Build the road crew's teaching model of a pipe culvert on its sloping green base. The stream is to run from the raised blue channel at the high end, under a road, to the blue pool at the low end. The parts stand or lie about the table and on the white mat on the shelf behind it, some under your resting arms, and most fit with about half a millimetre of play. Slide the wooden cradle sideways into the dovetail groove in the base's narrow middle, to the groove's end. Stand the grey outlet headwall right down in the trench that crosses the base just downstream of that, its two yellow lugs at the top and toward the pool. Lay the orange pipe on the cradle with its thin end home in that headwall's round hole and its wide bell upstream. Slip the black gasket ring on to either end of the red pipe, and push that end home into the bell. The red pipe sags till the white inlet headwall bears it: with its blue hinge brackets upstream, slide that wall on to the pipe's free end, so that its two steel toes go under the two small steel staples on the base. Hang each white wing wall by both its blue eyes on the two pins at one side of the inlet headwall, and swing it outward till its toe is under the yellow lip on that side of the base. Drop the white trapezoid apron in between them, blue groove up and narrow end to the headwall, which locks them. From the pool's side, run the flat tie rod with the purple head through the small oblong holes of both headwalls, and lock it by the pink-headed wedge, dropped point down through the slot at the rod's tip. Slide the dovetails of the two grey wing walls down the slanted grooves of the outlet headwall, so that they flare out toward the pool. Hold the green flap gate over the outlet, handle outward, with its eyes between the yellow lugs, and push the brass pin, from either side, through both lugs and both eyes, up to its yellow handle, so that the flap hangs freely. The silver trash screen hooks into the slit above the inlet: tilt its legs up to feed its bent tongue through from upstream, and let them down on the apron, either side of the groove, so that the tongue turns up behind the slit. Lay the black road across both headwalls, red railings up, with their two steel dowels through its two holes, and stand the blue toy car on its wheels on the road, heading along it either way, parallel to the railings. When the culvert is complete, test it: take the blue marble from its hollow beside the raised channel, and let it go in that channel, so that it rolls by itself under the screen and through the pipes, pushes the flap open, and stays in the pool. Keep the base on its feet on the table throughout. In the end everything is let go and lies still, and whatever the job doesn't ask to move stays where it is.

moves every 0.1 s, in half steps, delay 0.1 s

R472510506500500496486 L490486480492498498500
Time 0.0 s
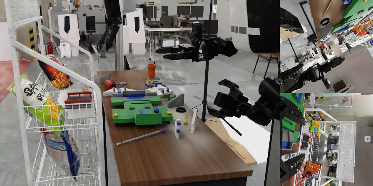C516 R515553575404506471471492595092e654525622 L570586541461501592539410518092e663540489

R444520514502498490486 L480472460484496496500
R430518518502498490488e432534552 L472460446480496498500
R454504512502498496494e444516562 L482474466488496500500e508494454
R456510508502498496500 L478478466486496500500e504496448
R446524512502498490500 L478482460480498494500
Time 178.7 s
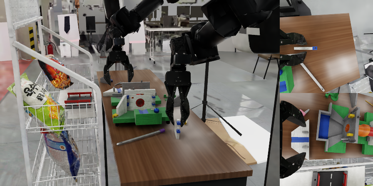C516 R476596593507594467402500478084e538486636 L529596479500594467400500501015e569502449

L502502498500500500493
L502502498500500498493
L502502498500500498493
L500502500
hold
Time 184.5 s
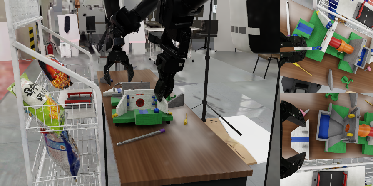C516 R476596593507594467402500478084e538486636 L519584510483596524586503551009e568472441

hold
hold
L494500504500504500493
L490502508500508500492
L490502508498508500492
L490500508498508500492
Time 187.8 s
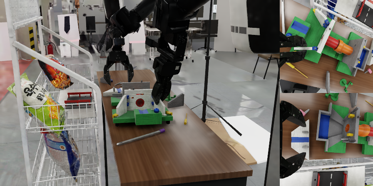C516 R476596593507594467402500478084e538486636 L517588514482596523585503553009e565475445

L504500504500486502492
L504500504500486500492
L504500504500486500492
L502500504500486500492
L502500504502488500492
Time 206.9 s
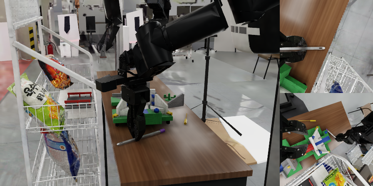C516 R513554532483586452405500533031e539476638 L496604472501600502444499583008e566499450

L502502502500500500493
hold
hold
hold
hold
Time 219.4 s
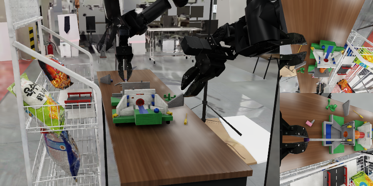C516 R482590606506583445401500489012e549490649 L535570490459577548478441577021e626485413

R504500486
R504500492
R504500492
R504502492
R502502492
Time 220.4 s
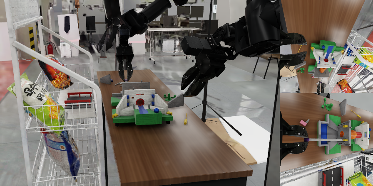C516 R483589601506583445401500488012e549489650 L535570490459577548478441577021e626485413

R502502504
R502502504
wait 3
R500500498
R500500496
R500500494
R500500494
R500500494
R502500494
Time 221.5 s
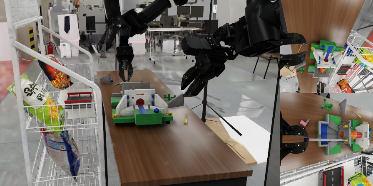C516 R484589601506583445401500488012e549489650 L535570490459577548478441577021e626485413

R502500494
R500500494
R500500494
R500500494
R500500494
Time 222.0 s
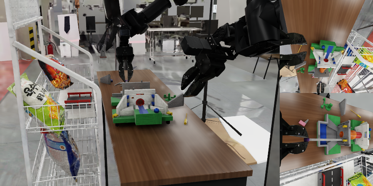C516 R484589599506583445401500488012e549489650 L535570490459577548478441577021e626485413

hold
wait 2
R500500494
R500500490
R500498488
R502498488500500498490
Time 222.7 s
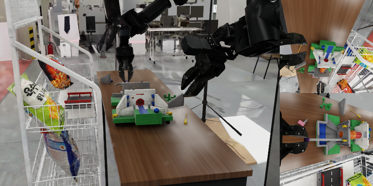C516 R484589598506584445401500488012e549489650 L535570490459577548478441577021e626485413

R502498490
R500500490
R502500482
R502498478
R502498474
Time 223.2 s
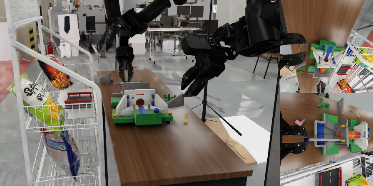C516 R484589595507584446401501489012e548488649 L535570490459577548478441577021e626485413

R502496474
R502496474
R502496474
R504498472
R504498472
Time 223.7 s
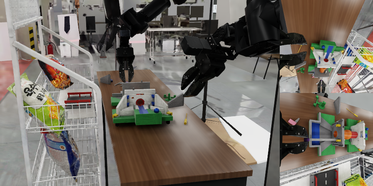C516 R485589590507584446401501489012e547487648 L535570490459577548478441577021e626485413

R502496474
R502496474
R502498474
R504498474
R504498474
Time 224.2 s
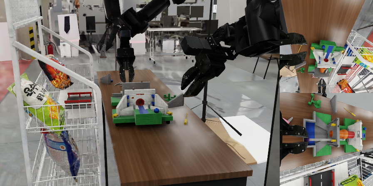C516 R486589584507584446401501489012e546487647 L535570490459577548478441577021e626485413

R504496474
R502496472
R502496474
R502496474
R502498474
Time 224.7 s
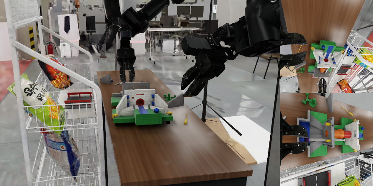C516 R486589578507584446401501489012e545487646 L535570490459577548478441577021e626485413

R504498472
R504498474
R502498484
R502498484
R502498484
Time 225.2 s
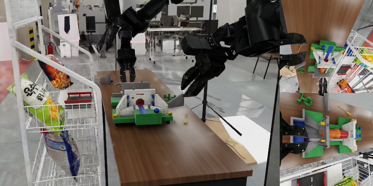C516 R487588573507584446401501489012e544487645 L535570490459577548478441577021e626485413

R502498482
R502498482
R504498478
R504496474
R504496476
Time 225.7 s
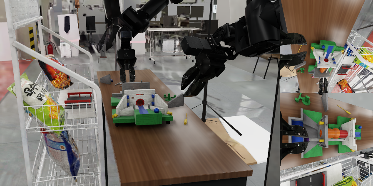C516 R487589571506584447401501489012e543486644 L535570490459577548478441577021e626485413

R506494480
R506496484
R506496486
R506496486
R506496486
R504496488
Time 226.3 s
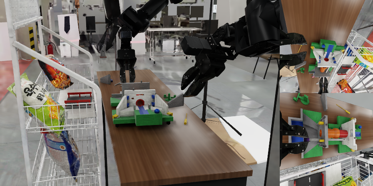C516 R487589570506584447401501490011e543486643 L535570490459577548478441577021e626485413

R504496490
R502496494
R500496498
R500498498
hold
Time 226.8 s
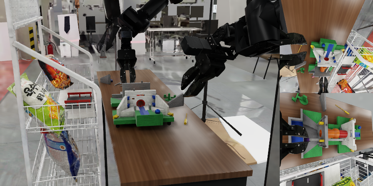C516 R487588568507584446401501489012e543486643 L535570490459577548478441577021e626485413

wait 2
R500498496
R500500494
R500500494502498500490
R500500494
R500500494
R498502496504500500490
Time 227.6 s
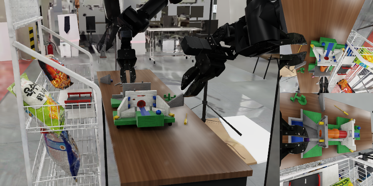C516 R488588566508584446401501488012e542486642 L535570490459577548478441577021e626485413

R498502496
R500502496504500502490
R498502498
R498502498504500502490
R498504502
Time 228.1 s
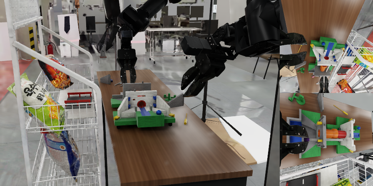C516 R488587564508585447401501487012e541486641 L535570490459577548478441577021e626485413

R496504506
R496506510
R496506510
R496506510
R496506510
R496504510
R496502508
R496502506
R498502504
R498502504
hold
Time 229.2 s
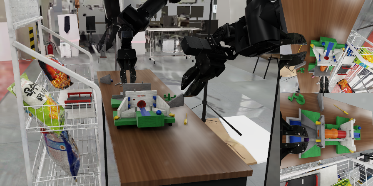C516 R488588564507585448401500487012e541486641 L535570490459577548478441577021e625485413

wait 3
L476504492496514500486
L454508486490528500486
L428506476486530504490
L428508478486532504500
L430514480488532504500
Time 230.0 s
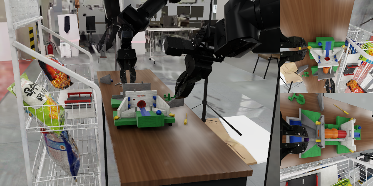C516 R488588564507585448401500487012e541486641 L528573488470581550494446584005e614489415

L428518478490532504500
L432526480490532502500
L434530480490532502500
L438536482492532502500
L440540480492530500500
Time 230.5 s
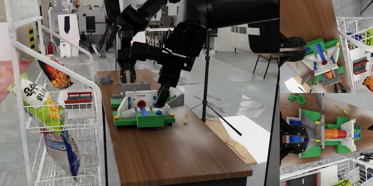C516 R488588564507585448401500487012e541486641 L513581484484585550522453586005e591493424

L462528486494518500500
L472526490496512500500e464508534
L476532492496514500500
L478532498498512500500
L484524496498510500500
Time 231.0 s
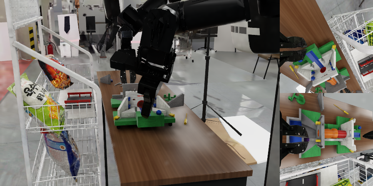C516 R488588564507585448401500487012e541486641 L505589482492586550537456582005e577495435

L490520494
L494516502
L498516504
L502518502
L502516502
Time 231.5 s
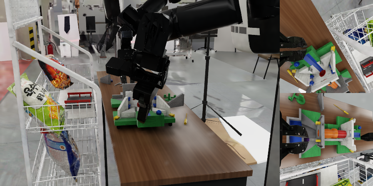C516 R488588564507585448401500487012e541486641 L502593483493587549540457581005e573496439

L500510502
L500504504
L500502504
L500502504
L500500504
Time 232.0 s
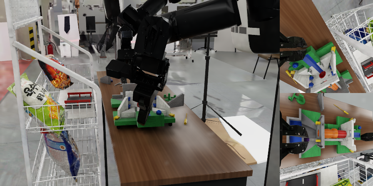C516 R488588564507585448401500487012e541486641 L502595484494587549540457581005e573497440

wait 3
R500500496
R500500494
R502500490
R502500488
R502500486
R502500484
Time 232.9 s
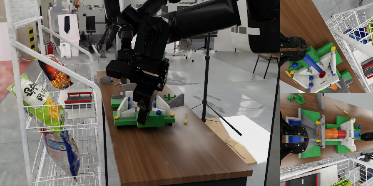C516 R488588563507585448401501487012e541486640 L502595484494587549540457581004e573497440

R502500482
R502498480
R504498478
R504496478
R504496478
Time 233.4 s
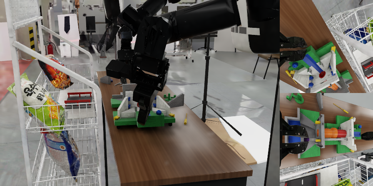C516 R488588563507586449401501488012e540486640 L502595484494587549540457581004e573497440

R504496480
R504496480
R504496480
R504496480
R504496480
R504496480
R504496480
R504496480
R504496480
R504496480
R504496480
R504496480
R504496486500498500490
R502494492504498500490
R502494496506498500490
R500496500506500500490
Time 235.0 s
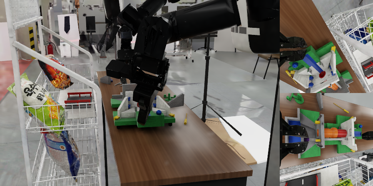C516 R488588563507587451401501488012e540485639 L503595484494587549540457581004e573497440

hold
R502498494
R502498494
R500498494
R500498494
R502498494
R500498496
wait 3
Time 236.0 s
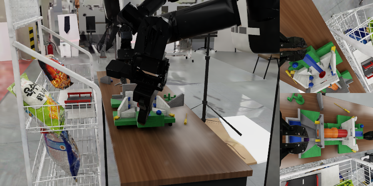C516 R488588563507588453401501489012e540484639 L502595484494587549540457581004e573497440

hold
L498500504
L498500506
L498500508
L498500508
L498500510
L500500510
L500498508
L500498506
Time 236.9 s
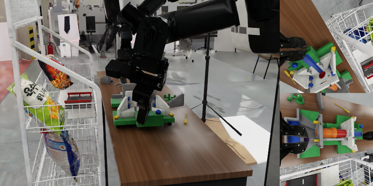C516 R488588563507588453401501488012e540484639 L502595484493587548540458582004e572497441

L500500506
L502500506
L502500504
L502500504
L502498504
L502498504
L502500504
L502500504
L502498504
L502498504
L502500504
L502500506
L500498508
L500498510
L500500512
L500500512
L500500510
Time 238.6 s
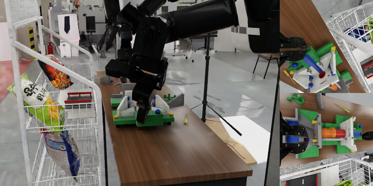C516 R488588563507588453401501488012e540484639 L502595486493587548540458581004e572497441

L500500508
L500500506
L500500506
L500500506
L502500506
L502500504
L502500504
L502500506
L502500506
L502500504
L502498504
L502500504
L502500504
R500500500500500500514 L502500504
R500500500500500500510 L502500504
R500500500500500500508 L502498504
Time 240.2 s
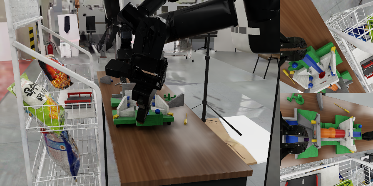C516 R488588563507588453401501488018e540484639 L501595486493587548540458582004e572497441

L502498504
L502500504
L500500504
hold
R500502512498500500500
R498502522
R496506534496502498500
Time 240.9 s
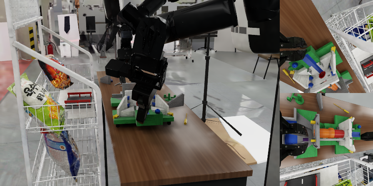C516 R488587563507587452401501488020e540484639 L502595487493587549540458581004e572497441

R498506528
R498508524
R500504510
R502504504
R502504504500500500487
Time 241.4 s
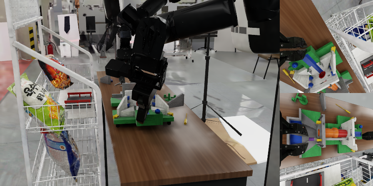C516 R487588567507586450401501489020e541485641 L502595487493587549540458581004e572497441

R502504504500500500487
R502502506500500500490
R500502504
hold
hold
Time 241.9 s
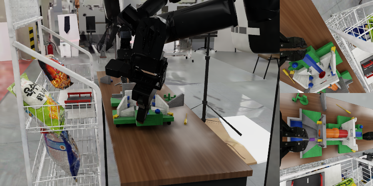C516 R487588568507586450401501489004e541485641 L502595487493587549540458581004e572497441

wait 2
R502500496
R502500492
R502500490
R502498488
R502498488
R502496486
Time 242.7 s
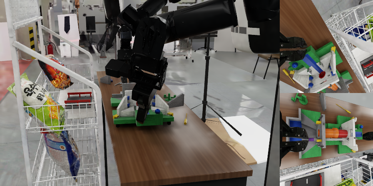C516 R487589567507587450401501489003e541485641 L502595487493587549540458581004e572497441

R502496486
R500496486
R498496490
R498496494
R498496496
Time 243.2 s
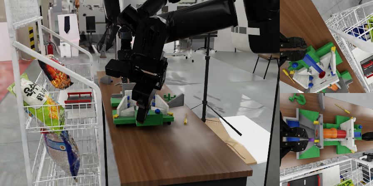C516 R488589565507587450401502488003e541485640 L502595487493587549540458581004e572497441

R498496496
R498496496
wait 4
R502500496
R502500490
R502500488
R502498488
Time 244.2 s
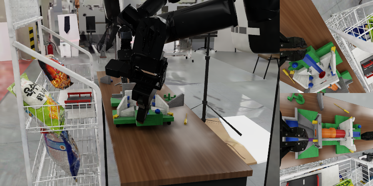C516 R488588563507586450401501489003e540485640 L502595487493587549540458581004e572497441

R502498492
R502500494
R500500494
R502500496
hold
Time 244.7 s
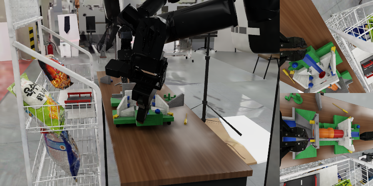C516 R488588561507586450401501488003e540485639 L502595487493587549540458581004e572497441

hold
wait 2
R498480522500504500500
R496458542502506500500
R496462540508518504540 L500500504
R504480524512526508540 L500500506
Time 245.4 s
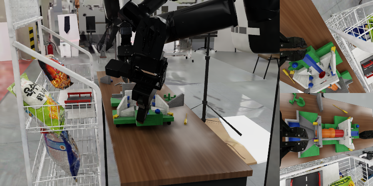C516 R487583567504587451400501494008e542483643 L502595487493587549540458581004e572497441

R518490514512530508538 L500500508
R514490518510532506520 L500500510
R514494518506532504510 L500500510
R512500520504534502500 L500500510
R514506522502534500500 L500500508
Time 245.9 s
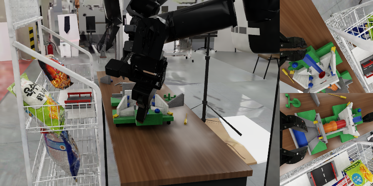C516 R489581572485591461403494523049e547479650 L501595488493587549540458582004e572497442

R514510522500534500500 L500500506
R512512524498536500500 L502494492
R514514524498536498500 L504486478
R512514524498534498500 L504460472
R512512522498532500500 L500438468
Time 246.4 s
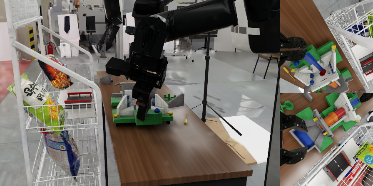C516 R491583578473591467416494553050e552481654 L503592488495586550540456580004e572497441

R508508514498522500500 L492448472
R510510514498524498500 L490476480
R508510520498532500500 L498500482
R512514526498536498500 L500504482
R514514524498536496500 L498504482
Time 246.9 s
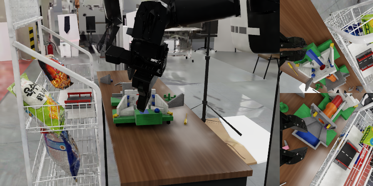C516 R493586583465590474433495574050e556483657 L502584487494586551540456580004e573493438

R512514524498536494500 L498504484
R512514524496534494500 L498504484
R510514526496534494500 L498504486
R512514526496536492500 L498502490
R512514524496536492500 L500500494
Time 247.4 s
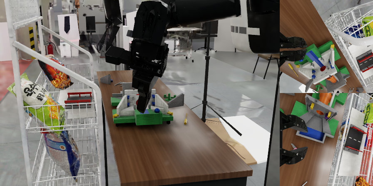C516 R495588589463591483460501592050e559485660 L502585485494587550540457581004e573493438

R512514524496536492500
R512514526496536492500
R512514526496534492500
R512514526496534490500
R514514524496536490500
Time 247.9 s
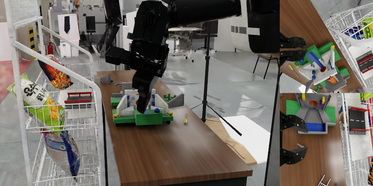C516 R497591595466594492492506599050e561486661 L502585484494587549540457581004e573492438

R510516526498536492500
R512520526500536492500
R512522522504534494500
R512524516504528494500
R512522510502520494500
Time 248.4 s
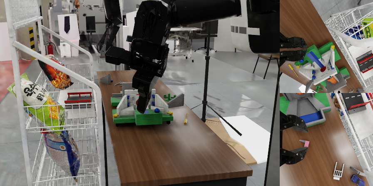C516 R499595601471596502524506597050e562488661 L502585484494587549540457581004e573492438

R508518512504516496500e488502490
R506516512504514498500e486502490
R504514510504512498500
R506514510504512496500
R504514508504514498500
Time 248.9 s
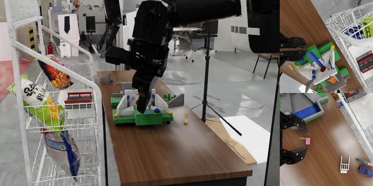C516 R501599603474596508537502593050e559489659 L502585484494587549540457581004e573492438

R504512508504510498500
R504508504
R500504502
R500504502
hold
